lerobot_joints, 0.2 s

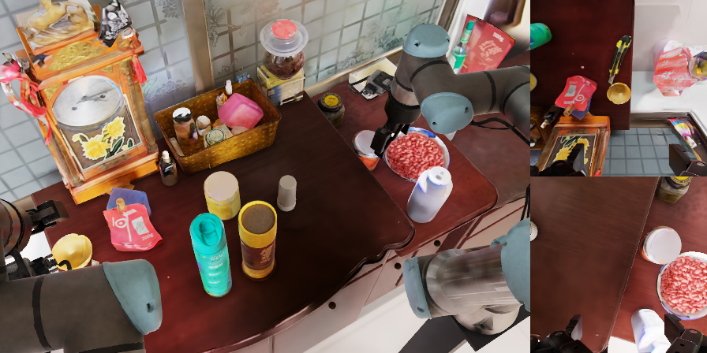R joints 70 -108 128 -111 -90 -217, 364 -337 180, 0 0 -100, 29 -96 0, 87. L joints 72 -125 112 -104 -82 -16, 381 402 427, 47 0 -88, 1 100 0, 88. Camera -98 252 1118, 47 -27 -84, -49 -87 0
{"right_j1.pos": 70.1, "right_j2.pos": -107.6, "right_j3.pos": 128.4, "right_j4.pos": -111.0, "right_j5.pos": -90.0, "right_j6.pos": -216.6, "right_grip.pos": 99, "left_j1.pos": 71.8, "left_j2.pos": -125.3, "left_j3.pos": 111.9, "left_j4.pos": -103.6, "left_j5.pos": -81.9, "left_j6.pos": -15.7, "left_grip.pos": 100}

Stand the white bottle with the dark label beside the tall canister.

{"right_j1.pos": 52.0, "right_j2.pos": -112.2, "right_j3.pos": 138.9, "right_j4.pos": -116.9, "right_j5.pos": -90.0, "right_j6.pos": -212.0, "right_grip.pos": 100, "left_j1.pos": 71.8, "left_j2.pos": -125.3, "left_j3.pos": 111.9, "left_j4.pos": -103.6, "left_j5.pos": -81.9, "left_j6.pos": -15.7, "left_grip.pos": 100}
